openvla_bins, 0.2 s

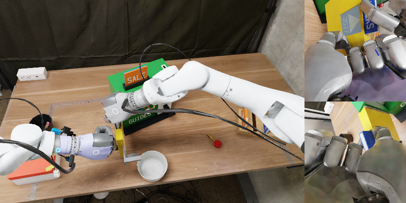R -124 40 817, -17 -9 98, 98 -12 16, 23, tips -61 -144 229, -58 -174 230, -30 -142 132, -9 -145 129, 10 -152 121. L -159 127 818, 12 -37 92, 99 10 -9, 0, tips -47 169 208, -49 176 211, -24 157 120, -4 160 116, 15 165 107. Camera 876, 0 -64 -77

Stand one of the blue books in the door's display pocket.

128 129 128 128 128 128 68 128 128 128 128 128 128 128 128 128 128 128 128 128 128 128 128 128 128 128 128 128 0 128 128 128 128 128 128 128 128 128 128 128 128 128 128 128
